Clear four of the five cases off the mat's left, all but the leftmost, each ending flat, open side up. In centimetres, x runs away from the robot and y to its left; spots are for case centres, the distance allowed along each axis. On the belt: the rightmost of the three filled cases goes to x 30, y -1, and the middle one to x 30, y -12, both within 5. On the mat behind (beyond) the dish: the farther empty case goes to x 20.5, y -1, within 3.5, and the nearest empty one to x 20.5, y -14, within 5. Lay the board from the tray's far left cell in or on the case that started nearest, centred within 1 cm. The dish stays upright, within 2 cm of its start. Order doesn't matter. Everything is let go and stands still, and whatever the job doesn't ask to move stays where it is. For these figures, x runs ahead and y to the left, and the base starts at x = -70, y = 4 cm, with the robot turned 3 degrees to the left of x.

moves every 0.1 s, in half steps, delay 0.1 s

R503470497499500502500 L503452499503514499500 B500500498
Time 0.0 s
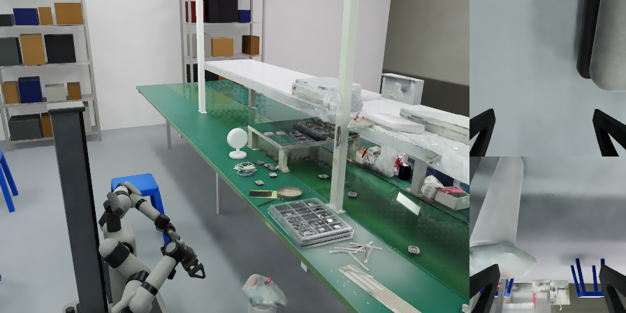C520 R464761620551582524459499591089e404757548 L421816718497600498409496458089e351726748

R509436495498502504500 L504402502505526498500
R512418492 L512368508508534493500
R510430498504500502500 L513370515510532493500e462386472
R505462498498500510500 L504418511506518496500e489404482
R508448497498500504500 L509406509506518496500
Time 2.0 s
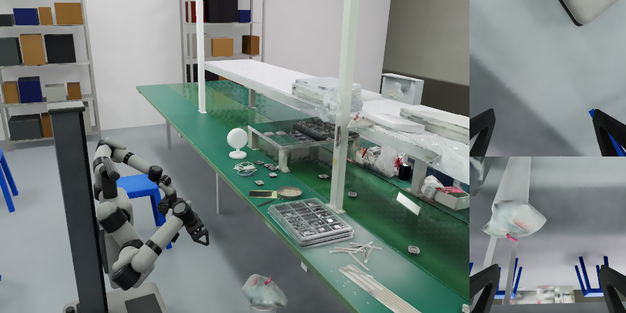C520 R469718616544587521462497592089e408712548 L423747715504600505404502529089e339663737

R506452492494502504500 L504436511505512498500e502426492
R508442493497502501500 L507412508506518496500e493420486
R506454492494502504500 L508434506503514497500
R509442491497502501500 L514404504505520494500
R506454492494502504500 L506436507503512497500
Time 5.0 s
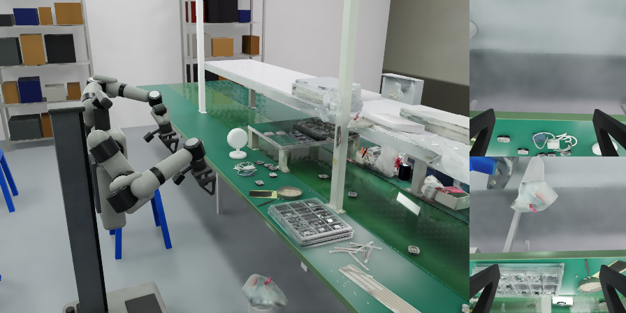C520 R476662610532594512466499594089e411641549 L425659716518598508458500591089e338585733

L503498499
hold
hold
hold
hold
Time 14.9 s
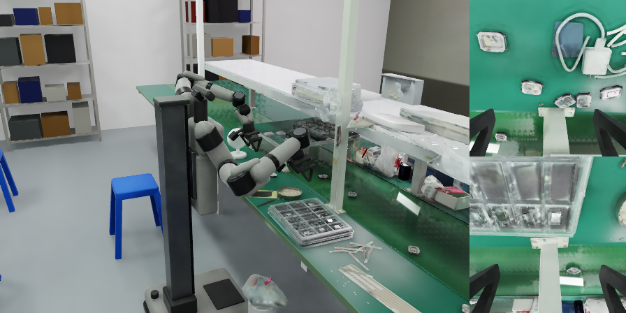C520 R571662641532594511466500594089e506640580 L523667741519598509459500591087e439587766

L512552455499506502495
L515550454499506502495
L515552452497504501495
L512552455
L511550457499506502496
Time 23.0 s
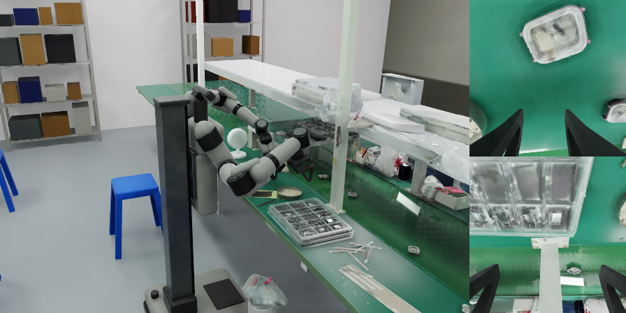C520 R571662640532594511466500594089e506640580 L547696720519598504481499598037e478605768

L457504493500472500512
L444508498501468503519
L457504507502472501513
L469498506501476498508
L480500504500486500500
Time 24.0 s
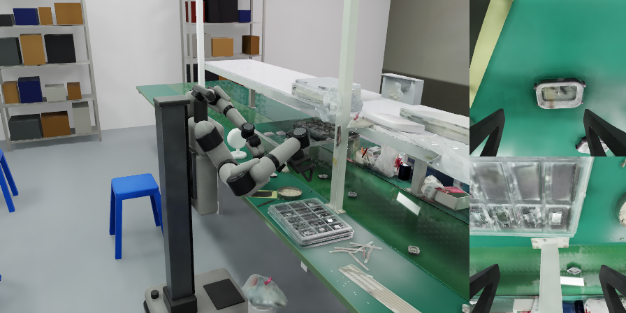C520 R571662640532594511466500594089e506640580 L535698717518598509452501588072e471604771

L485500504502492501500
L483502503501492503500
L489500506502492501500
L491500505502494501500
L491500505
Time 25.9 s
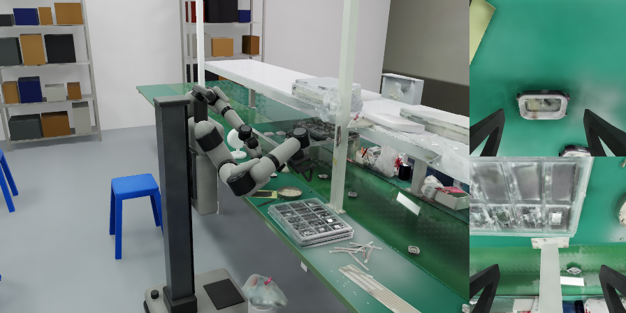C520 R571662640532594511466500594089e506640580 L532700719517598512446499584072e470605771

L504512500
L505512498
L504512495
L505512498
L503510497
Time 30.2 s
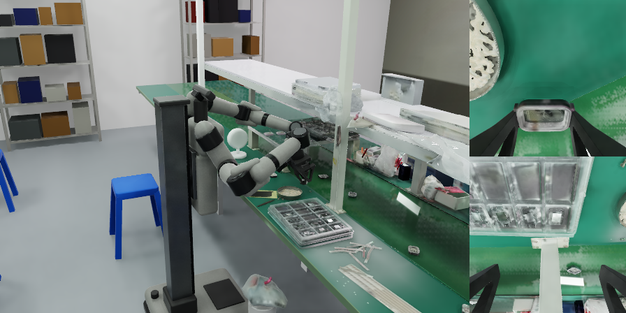C520 R571662640532594511466500594089e506640580 L585697705521598495527499596046e509620743

L524498432497528501490
L522498437497524501490
L515502439497524501490
L514504449499522502490
L514504456499518502490
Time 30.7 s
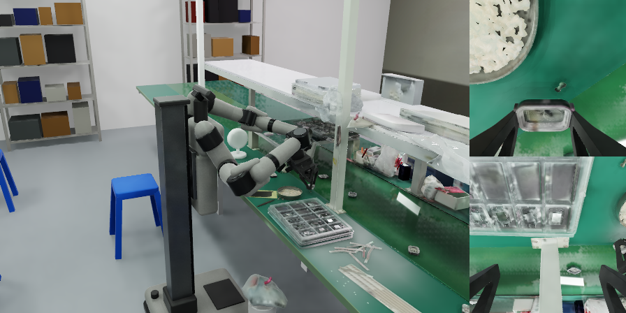C520 R571662640532594511466500594089e506640580 L590697693519598491547500588046e515622729

L508500464497512501490
L504510477498506499490e502484461
L501520494e501488470
L502514496
L503506488
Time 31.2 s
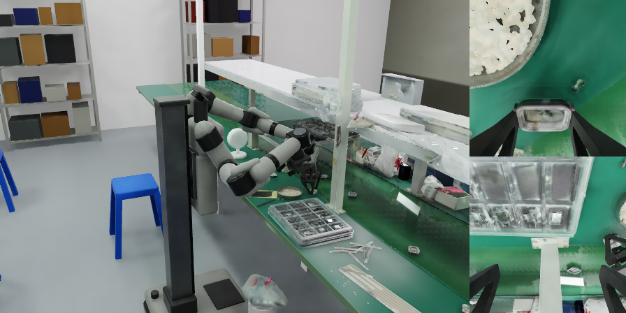C520 R571662640532594511466500594089e506640580 L591701688517598490553500585046e516621719

L500508491
L501508498
L501508503e500498485
L499510497
L499506493
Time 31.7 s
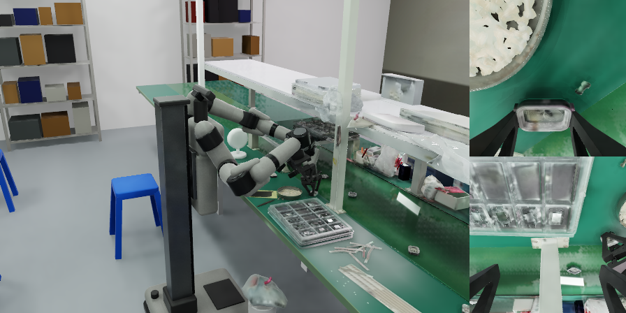C520 R571662640532594511466500594089e506640580 L592703688518598490553499585046e517622717

L500504491
L500502496
hold
hold
hold
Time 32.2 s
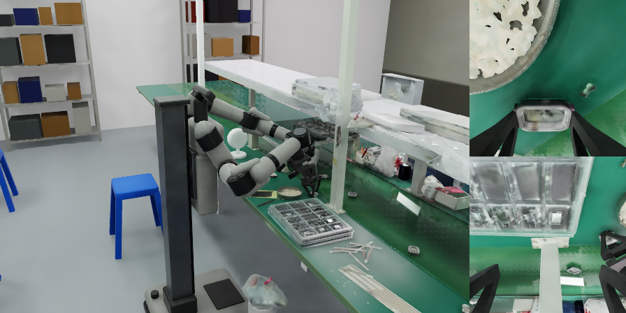C520 R571662640532594511466500594089e506640580 L592704687518598489553500585046e517622715

L500500500500500500516
L500500500500500500516
L500498500500500500513
L501496498
L496474500
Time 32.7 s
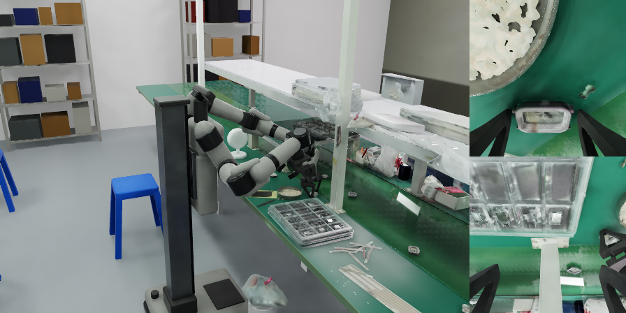C520 R571662640532594511466500594089e506640580 L592704687517598489553500585060e516621717

L489454504
L471454529501492498500
L455470556503482497500
L461488561504484500500
L462498564504484500500
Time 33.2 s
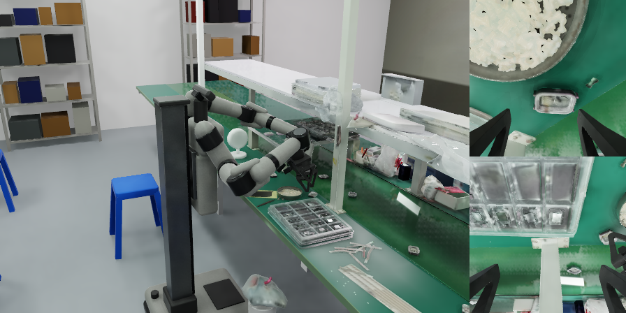C520 R571662640532594511466500594089e506640580 L586696688519597487549502587060e513617730

L451498555503482499500
L441498552501480498500
L445500567503476497500
L442500566502476496500
L441498561501478498500
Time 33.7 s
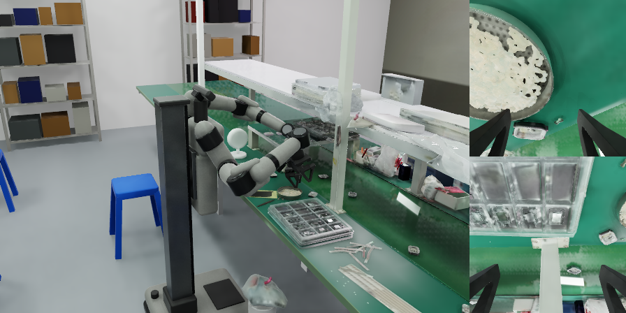C520 R571662640532594511466500594089e506640580 L573697700523597491534501594060e503612748

L441498561501478498500
L443498562502478496500
L439500558501478498500
L440500559503476499500
L441500557503476499500
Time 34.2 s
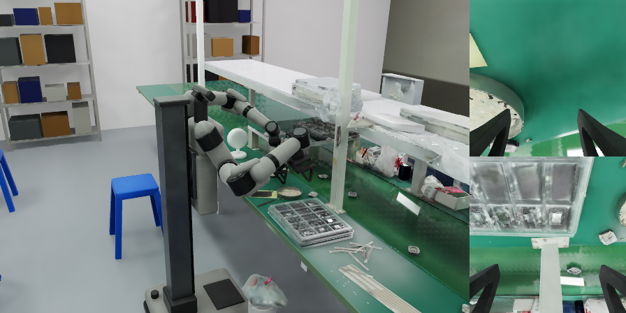C520 R571662640532594511466500594089e506640580 L558697714527596496515500599060e487606762

L439498556501478498500
L441498561499474497500
L444500565501470498500
L455500556501474498500
L470498561500478500508
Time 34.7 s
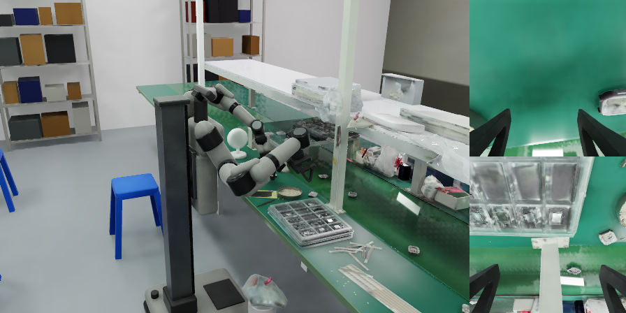C520 R571662640532594511466500594089e506640580 L546697725530595501496501600060e474602768

L485498566500480500508
L491500564500480500505
L491502544499486502500
L501502531499490502505
L509502524499492502505
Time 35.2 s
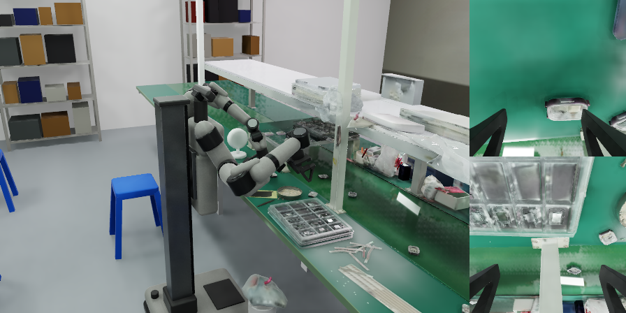C520 R571662640532594511466500594089e506640580 L544698739530595506482500598069e467600771

L511502520499492502500
L510500511497494501500
L507500508
L506500507498496504500
L505500504
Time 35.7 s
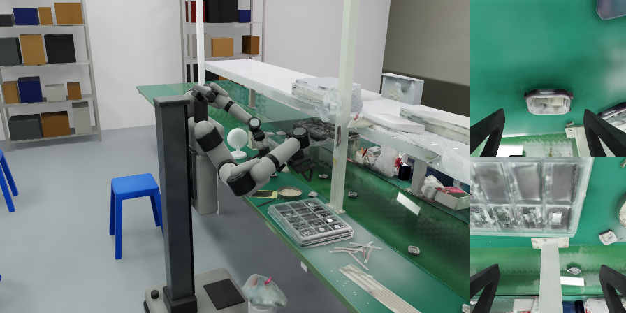C520 R571662640532594511466500594089e506640580 L547698744530595508477499597071e467601771

L503502503
L502502505499498502500
L501502507
L503500503
hold
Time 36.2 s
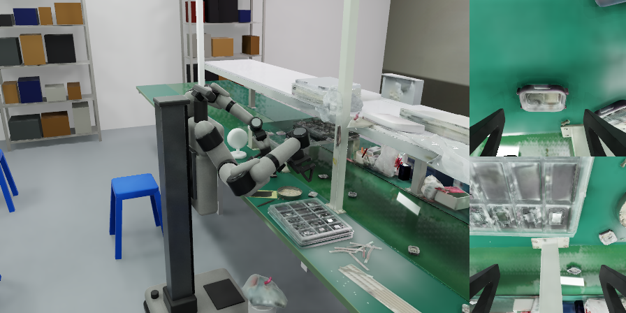C520 R571662640532594511466500594089e506640580 L549698746530595508475499597071e468601771

hold
L497498497
L496498498
hold
hold
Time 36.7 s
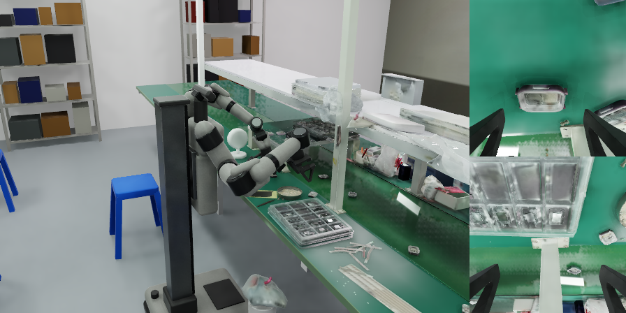C520 R571662640532594511466500594089e506640580 L549698746529595508475499597071e468601771

hold
L502508496498498499500
L504514495498496499500
L504518495
L503512499
L502510501
L505510504
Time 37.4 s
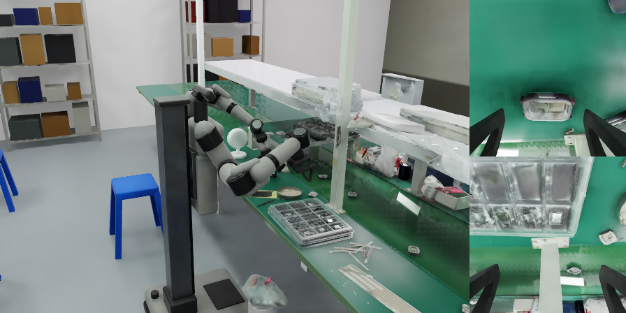C520 R571662640532594511466500594089e506640580 L549701744529595507474501597071e470603771

L505510504
L503510503
L504510502
L505512502
L505508504
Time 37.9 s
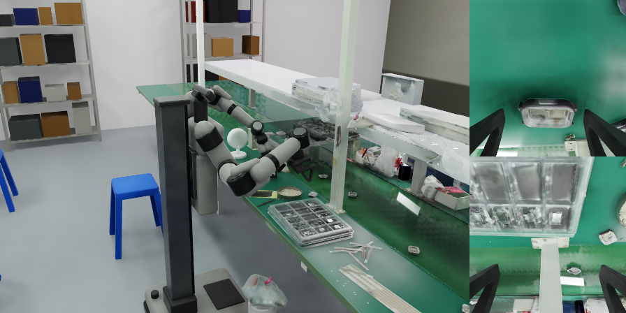C520 R571662640532594511466500594089e506640580 L549703744528596507473501596071e471604771

L503504503
L503500503
hold
hold
hold
hold
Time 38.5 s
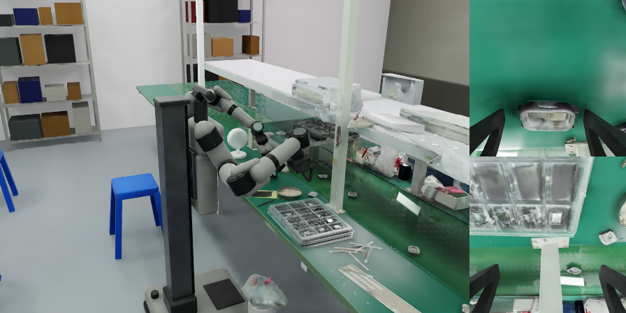C520 R571662640532594511466500594089e506640580 L550704745529596507474501596071e471605771

hold
hold
hold
R510516507500500500490 L500500500500498500467
R521536512499502502490 L500500500500498500467
R523546517500502504484 L493486497501500503480
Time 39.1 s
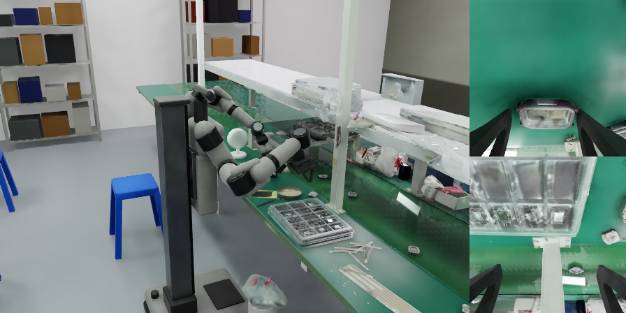C520 R574665640532594510468501595079e507640580 L550703745529595507473501596046e471604771

R522542519501500503490 L487470494501500503493
R522542519499500502484 L471466472500498500493
R520544518499502502490 L457472454502494501493
R511526514499500502495 L465488466
R512522512499500502490 L493494462499494502490
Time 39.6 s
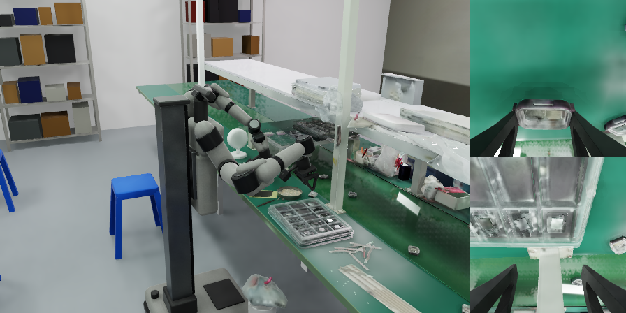C520 R578675644530595510469500595057e510639581 L545699738529595507473501596046e469601770

R518528513500502500490 L512494450500490500490
R516528509499502502494 L508496440
R513526510499500502490 L529498447499498502490
R514528513502500501490 L554498468501492503490
R514530508500502500494 L565498468500492500490
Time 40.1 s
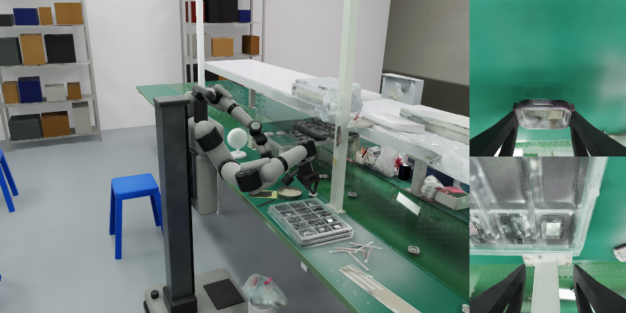C520 R581682646529595509469501595039e513638582 L550698728528595510468500595046e474603769

R510520507 L561500467499494502490
R506516507e511490494 L561502473499494502490
R502512505e510492493 L564498476
R508494506 L558502474499496502490
R519480506505502494500 L550504477500496504490
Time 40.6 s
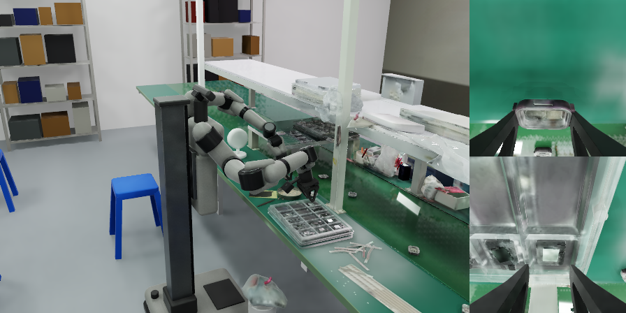C520 R582689647527596507469501595036e515637582 L567698723529595512462500593046e487609763

R508500502 L541502477498496504490
R504502500 L533500480
R503504499 L521502488
R502506501 L511510490
R502510501 L505514494
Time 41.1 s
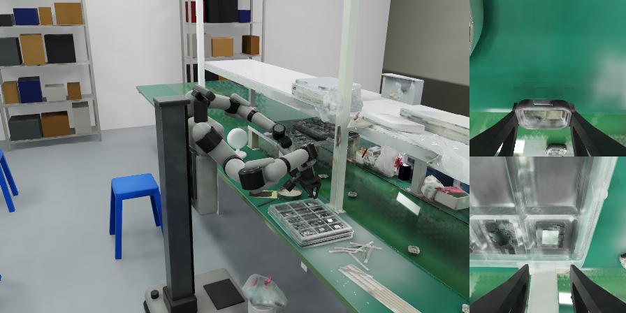C520 R584687648530595509469501595036e516637582 L577699719529595512460501592046e495613758

R500510500 L504516495
R500508500 L505512498502498501490
R500506500 L505508498
R502506501 L503506499
R502508501 L503506503
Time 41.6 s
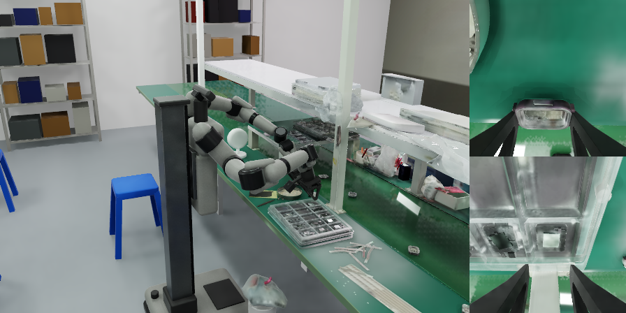C520 R584689648530595509470500595036e516637582 L578702718527596511460501592046e497616757

R500512500 L500508504
R500512500 L499508502
R499510502 L500506500
R499506502
hold
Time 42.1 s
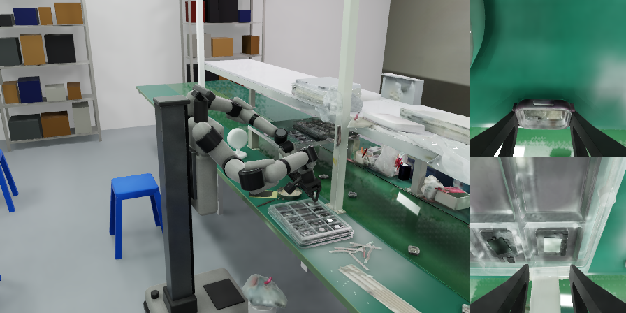C520 R584690648530595509470500595036e516637582 L578703718527596512460500592046e497617757

hold
hold
R497506503 L499500502500500500516
R497508503 L499500502500500500516
R495510502 L499500502502500501513
R496508500
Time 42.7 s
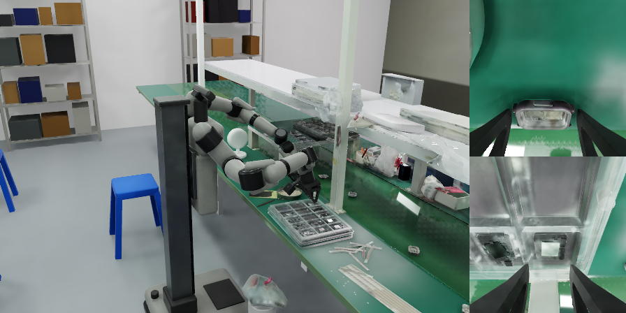C520 R584692648529595509470500595036e515638582 L578704718527595512460500591060e498617757

R496508500500498500500
R498510499
R498510499
R497508501
R499508502
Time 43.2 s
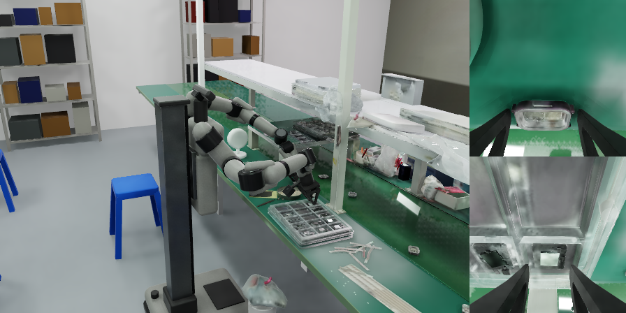C520 R583694648529595509469500595036e515638582 L578704718527595512460500591060e498617756

R500510500
R498512499
R498508499
R500506500
R500506500
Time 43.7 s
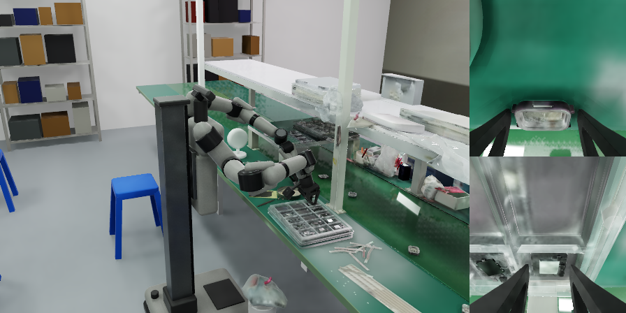C520 R583696648530595509469500595036e515639582 L578704718527595512460500591060e498617756

R500508500
R500508500
R498508499
R498510499
R500500500
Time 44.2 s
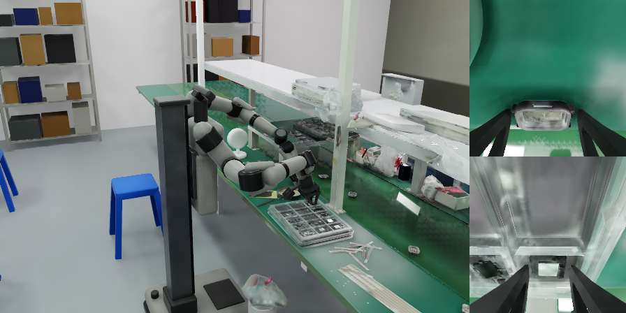C520 R583696648530595510469500595036e515639582 L578704718527595512460500591060e498617756

hold
hold
hold
R497500501
R497498501
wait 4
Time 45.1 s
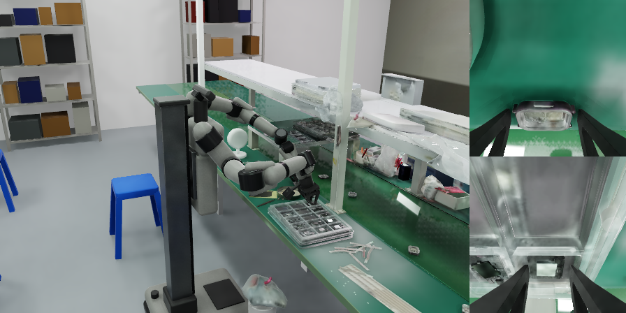C520 R583696649530595510469500595036e515638582 L578704718527595512460500592060e497616757

R501498498500500500484 L489480500
R501498498501500498484 L478460499
R501498498501500498492 L457462511499498497500
R501498498501500498493 L442478531502494496500
R502498501500500500493 L428492538502494496500
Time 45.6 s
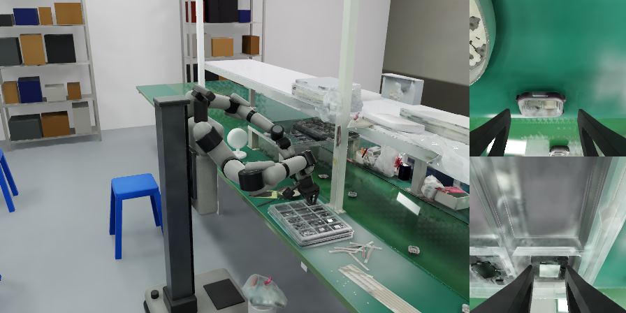C520 R583696649529595510469500595028e515638582 L573698718529595513460499592060e493612759

R503498499500500500493 L431494535500494496500
L437490533500496496500
L439490538501496494500
L464492525
R501490498 L468492532
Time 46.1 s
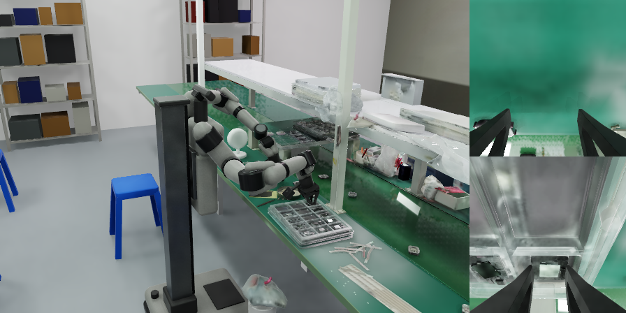C520 R583696649529595510469500595028e515638582 L554699727528595516457498590060e479605767

R501482498 L462490540501496494500
R497478501 L446494552501494494500
R502482501 L469494534
R504480502 L482490540500498496496
R501478503 L479490550500498496500
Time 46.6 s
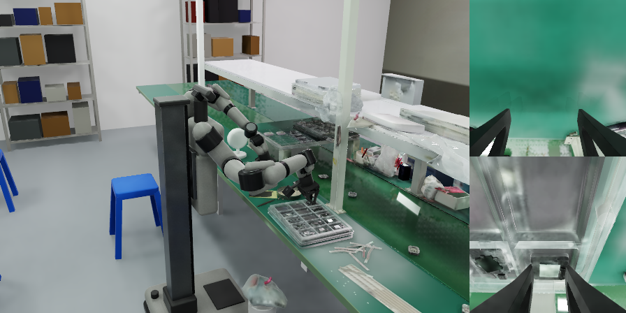C520 R583695649529595510469500595028e515638582 L545699735531594517454499589060e469601770

R500474504 L468494569
R501480503 L478496543
R501486516499492497490 L490494546500498496495
R499488530498482499490 L491494558500498496495
R501486542498476499490 L485496581502494496500
